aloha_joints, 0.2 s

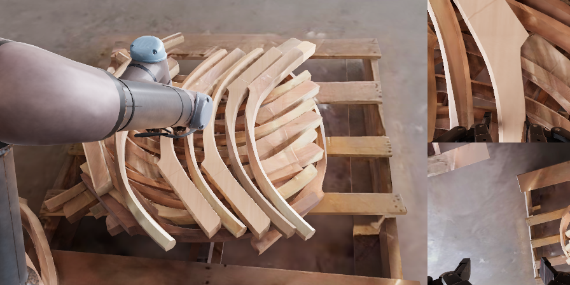R joints 45 -127 110 -94 -71 -42, 372 -362 642, 47 0 -88, -2 100 -2, 87. L joints 91 -61 109 -137 -90 -21, 564 452 206, 0 0 -100, -40 92 0, 39. Camera 6 13 1077, 53 28 -80, 39 -92 -7
[1.591, -1.068, 1.899, -2.389, -1.568, -0.371, 0.45, 0.794, -2.210, 1.920, -1.637, -1.241, -0.733, 0.99]

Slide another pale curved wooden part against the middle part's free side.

[1.591, -1.101, 1.886, -2.344, -1.569, -0.371, 0.57, 0.794, -2.210, 1.920, -1.637, -1.241, -0.733, 0.99]
